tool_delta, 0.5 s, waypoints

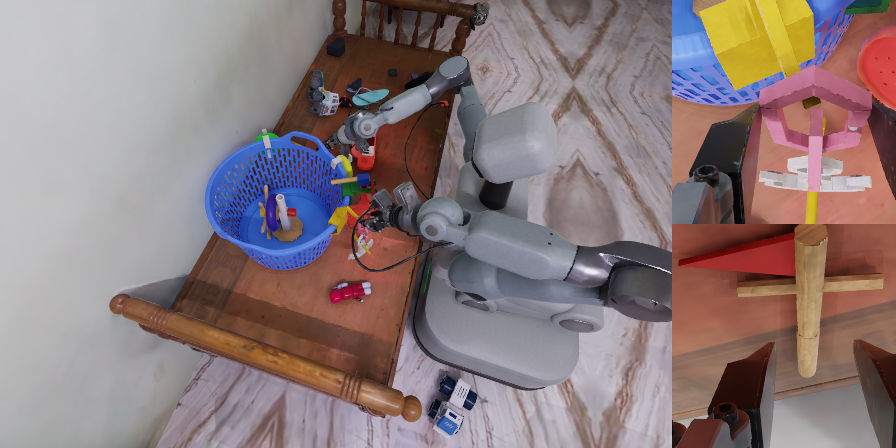R -71 1118 1060, -64 71 31, -53 -11 -84, 32. L 89 846 522, -46 75 47, 76 6 65, 42. Camera 1180, 0 86 51, 100 0 0

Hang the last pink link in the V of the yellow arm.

R500500500500500500499 L503495515500500500458
